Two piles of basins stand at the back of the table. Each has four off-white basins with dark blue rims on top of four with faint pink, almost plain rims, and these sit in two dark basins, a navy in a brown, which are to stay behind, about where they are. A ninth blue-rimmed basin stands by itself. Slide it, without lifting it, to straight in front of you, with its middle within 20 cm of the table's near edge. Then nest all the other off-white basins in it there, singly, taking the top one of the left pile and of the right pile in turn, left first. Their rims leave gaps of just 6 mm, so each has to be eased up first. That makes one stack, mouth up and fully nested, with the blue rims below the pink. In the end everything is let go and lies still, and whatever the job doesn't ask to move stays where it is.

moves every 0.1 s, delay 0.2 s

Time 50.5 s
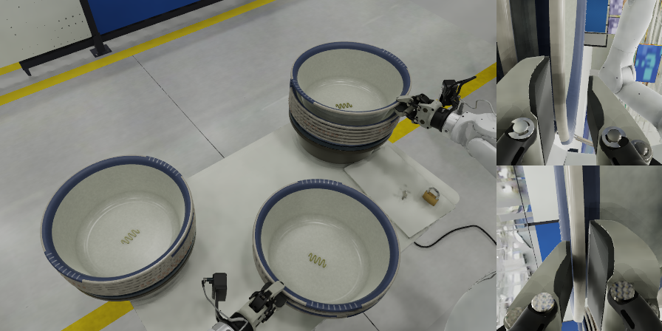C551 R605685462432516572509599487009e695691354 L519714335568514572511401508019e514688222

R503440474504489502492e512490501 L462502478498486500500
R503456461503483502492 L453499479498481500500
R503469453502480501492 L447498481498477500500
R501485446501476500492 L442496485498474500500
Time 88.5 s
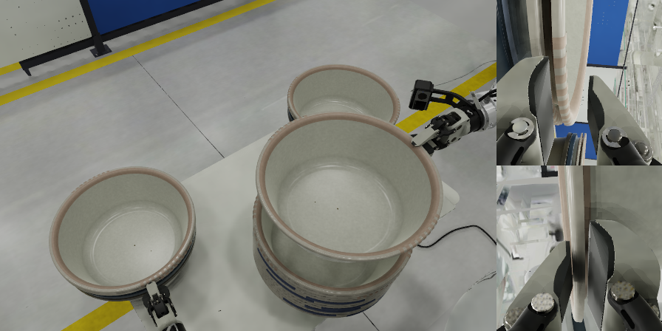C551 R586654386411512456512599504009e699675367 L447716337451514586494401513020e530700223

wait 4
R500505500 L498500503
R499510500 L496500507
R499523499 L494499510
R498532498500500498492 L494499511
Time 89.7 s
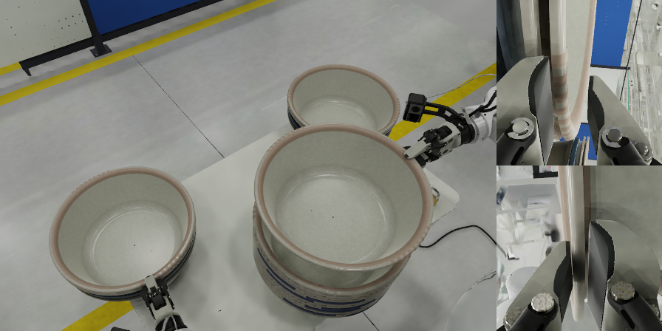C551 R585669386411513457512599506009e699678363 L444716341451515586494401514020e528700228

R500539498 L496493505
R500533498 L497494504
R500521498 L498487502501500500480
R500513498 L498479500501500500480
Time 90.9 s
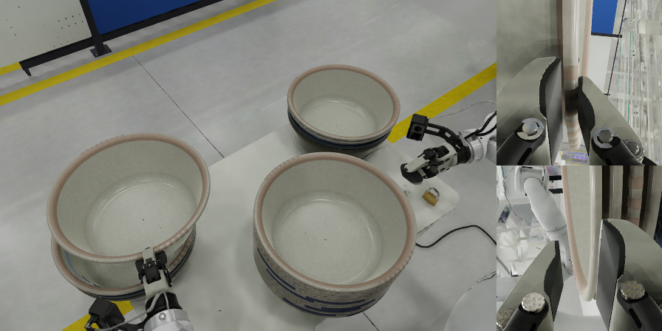C551 R596687396406512469511599504020e707679356 L456671339470516594495401515008e519692222

R533531555499527497500 L559457487501529502492
R530533560499529497500 L562472490502531502492
R523534560498529498500 L562488496501531501492
R518534561499530499500 L561494501500530501492
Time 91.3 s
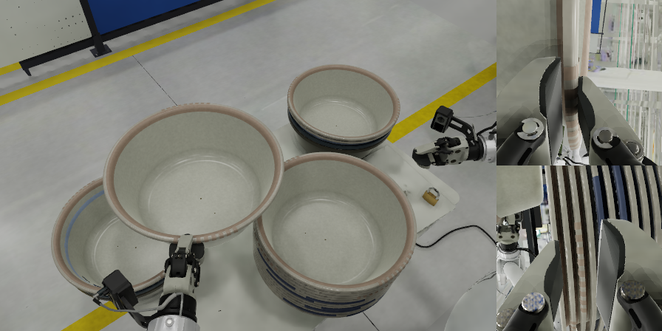C551 R609696420401513507513599499020e712678349 L482652334513513598502401513009e513683216

R509532555499529500500 L560497507500528500492
R502530549499527500500 L558496510501527501492
R495526540499524500500 L550496511501523501492
R491522533499522500500 L542495511501519500492
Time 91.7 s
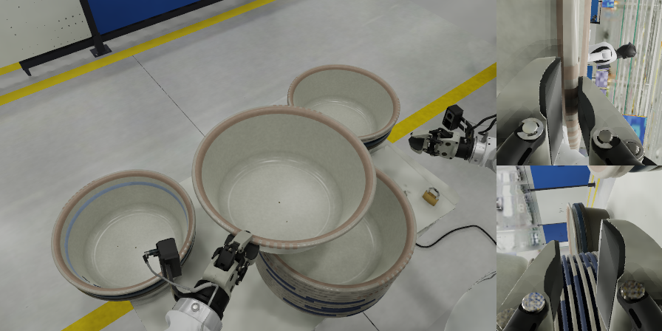C551 R614708445414513549511599493020e707686346 L508652335552513584508401511009e507677218

R488517523499517500500 L529494509501513500492e491501522
R487513516500513500500 L519494506501508500492
R490508510500507500500 L508494503502503500492
R492505504499503500500 L503496501
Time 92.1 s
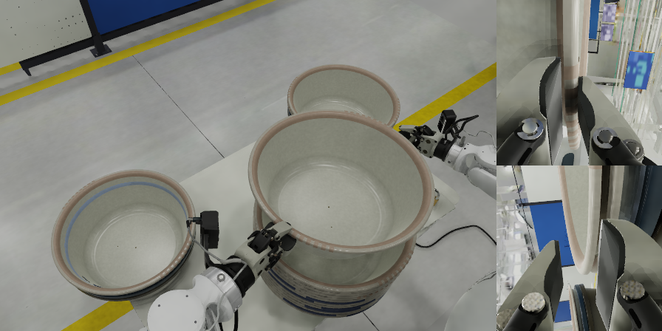C551 R612714457431513571508599490020e698694346 L521652339568514572510401510008e502676225

R497503502 L501497500
R498504499 L501497500
R499504498 L501496499
R499504498 L500497499
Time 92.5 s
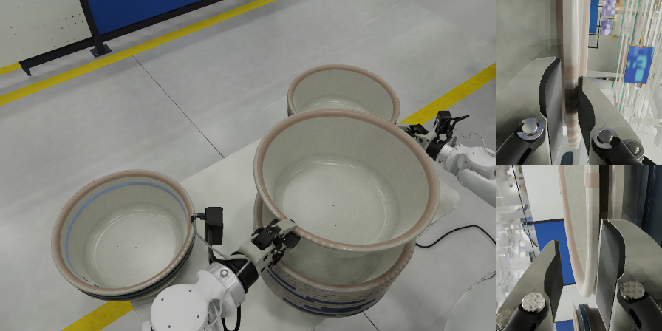C551 R610715458433513573507599489020e695696347 L522652339568514572510401509009e502676226

R499504498 L500497499
R499504498 L500498500
R499503499
R500502499
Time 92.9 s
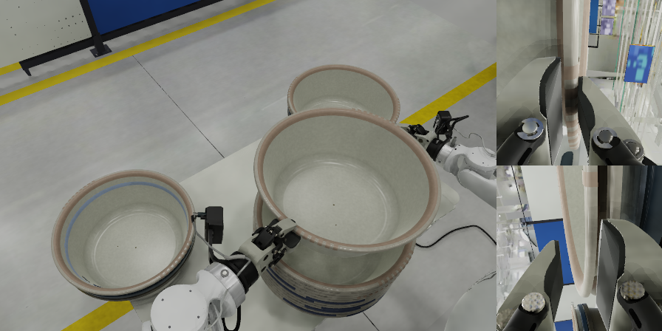C551 R610715458433513573507599489020e695696347 L522651339568513572510401508009e502676226

hold
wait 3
R497500503 L500505499
R494499506 L501510498
R492498508 L500522496499500501492
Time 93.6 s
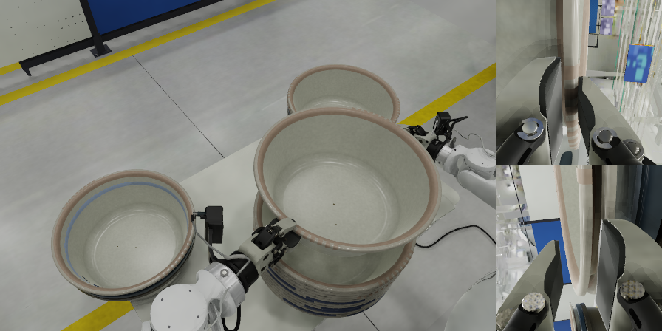C551 R609716458433514573508599489020e694697347 L522651339569513572510401508009e503676226

R491498509 L501530495
R492497508 L501538495
R494495506 L501543495498500500492
R495494505 L500545497
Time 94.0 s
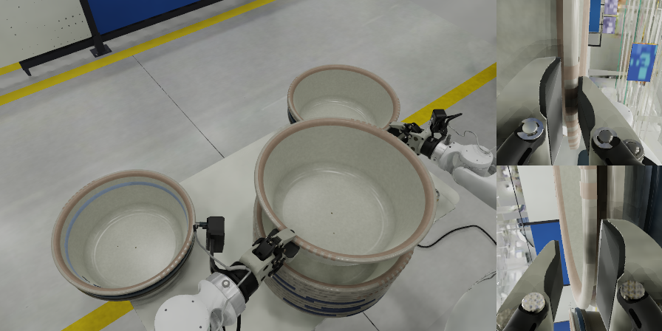C551 R607716461433514573508599489020e691697349 L522662337569513572512401507009e505678223

R494493505 L500545499
R495493504 L501538499
R496494503 L501532499
R497488502501499500480 L501520500
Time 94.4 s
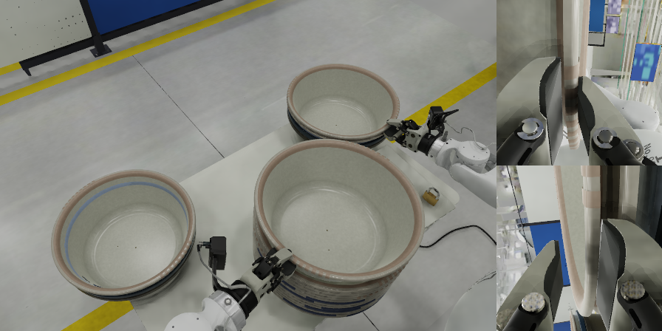C551 R605714463433514573509599489020e690697351 L522678337568514571512401509009e509682220

R498481501501499500480 L500511500
R499462501501500501491 L497505497499500500514
R500447502501500502493 L495503494499500500512
R501431498503498502493 L486503488499497501509
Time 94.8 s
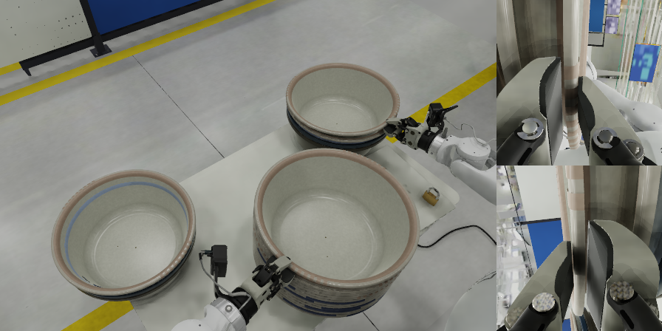C551 R604709463433516572510599487008e691695352 L522683336569514571511401509010e510683219

R502422493503497502493 L478503484499495501500
R503415481504492502493e514486505 L468508480499490501500
R503415471504487502493e516484504 L461514479499485500500
R503420460503482502493 L451522480498480500500
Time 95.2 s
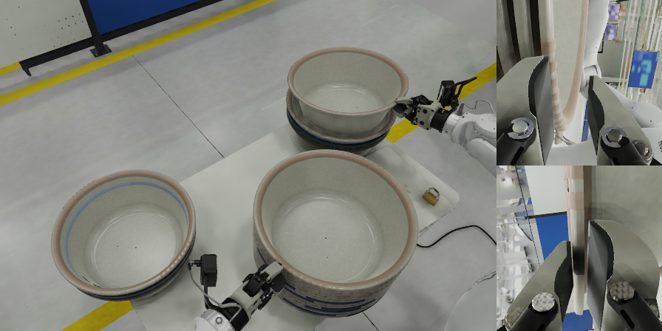C551 R605683458428515568510599488009e697690354 L514683331563514576511401509020e513681214

R504426453503479501493 L444527483498476500500e520502479
R501441447503476501493 L438533488498473499500
R499453444503474501493 L435537491498471499500
R493473442501472500493 L435538498499469499500
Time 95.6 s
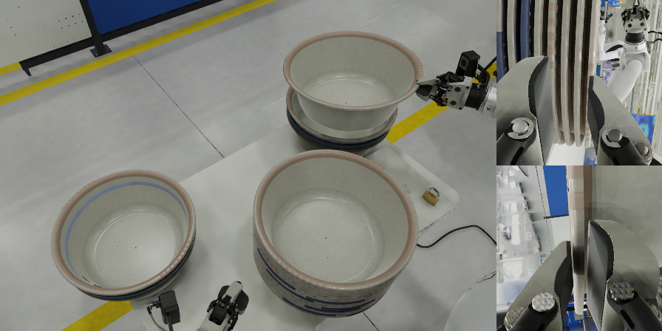C551 R604655438410512542510599493009e704681356 L491692325534514593507401512020e519683208

R490485442501471500493 L437538503499469499500
R484494444501472500493e499490509 L446537510499471499500
R480496446501473501493e493493514 L452534515499472500500
R476496449501474501493 L464529518500476500500
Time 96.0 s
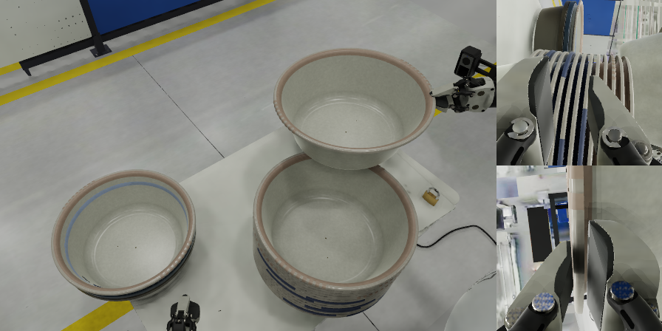C551 R600648413401513501513599498008e708674359 L463707326489515598500401515020e526690210

R475496453501476501493 L471526519500479500500
R478495461501480501493 L480520518500483500500e513521529
R479494466500483501493 L487514517500487499500e512517526
R485493477500489502493 L493507512500492499500
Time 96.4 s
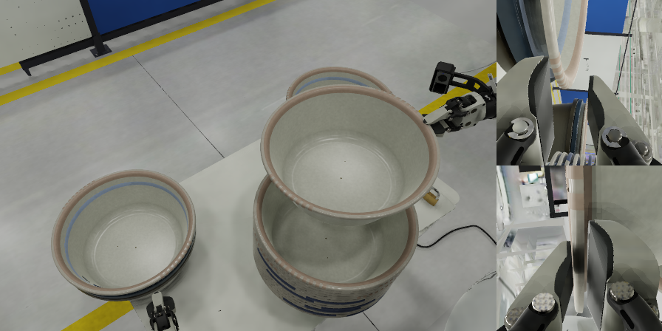C551 R590649393407513466513599502008e703672364 L449718333458514589496401514020e530698220

R490494485501493502493 L497503508500496500500
R496496494501497501493 L498502503
R499495498 L500503501
R500496500 L500502500
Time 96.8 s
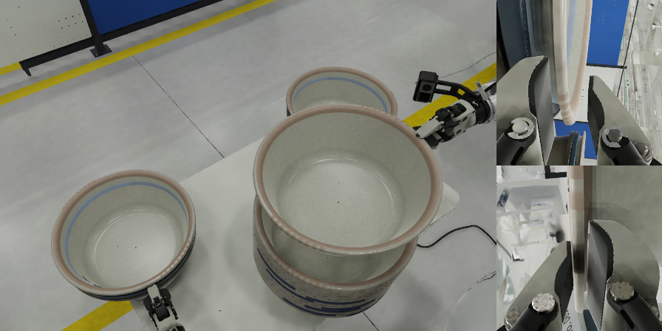C551 R586649386411513456512599504008e698673368 L447719337451514586494401512020e533702226

R500496500 L501502500
R500496500 L501502500
R500496500 L501502500
R500497500 L501502500
hold
